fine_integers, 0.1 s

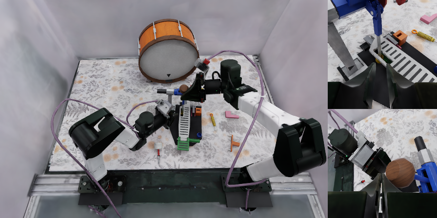R 301 -45 235, 9 98 -19, 91 -16 -39, 0. L 305 -12 88, 67 -73 -13, -74 -68 3, 19. Camera -126 23 853, 51 2 -86, 0 -100 -2
30073,-4469,23458,-15948,-9456,-8954,0,30521,-1209,8759,18571,-7910,16146,1873

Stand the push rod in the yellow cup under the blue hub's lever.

29506,-4280,24979,-15634,-9714,-9476,0,30641,-1016,8461,18651,-7940,16078,1903
